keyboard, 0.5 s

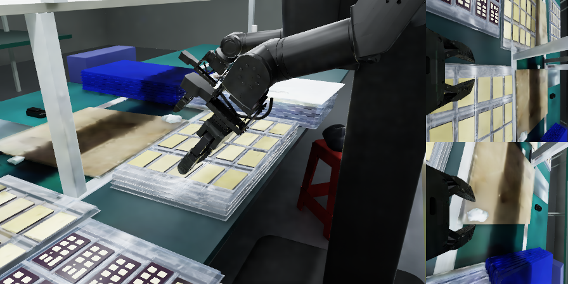R -140 457 1415, -62 77 16, 26 0 97, 70. L -61 415 822, -51 82 26, 46 0 89, 54. Camera 516, 0 39 92, 100 0 0

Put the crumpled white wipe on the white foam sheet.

R> a10 f42 w4 q3 x1
